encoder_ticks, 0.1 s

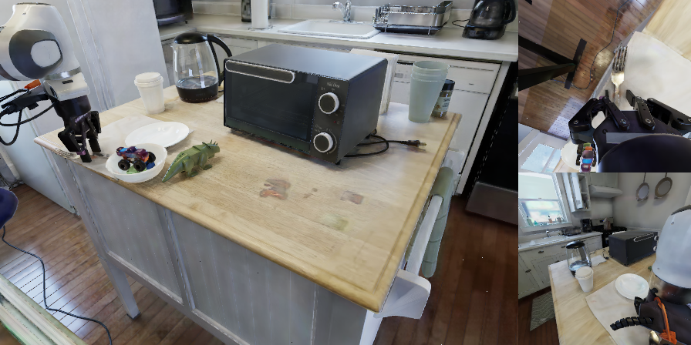R joints 38 16 -9 -146 6 162 87, 398 210 13, 0 0 -100, 89 45 0, 46. Camera 19 -552 412, 70 46 -55, 52 -85 -4
2481,2234,1943,381,2117,3896,3036,46

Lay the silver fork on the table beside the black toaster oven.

2481,2234,1943,381,2117,3897,3036,42
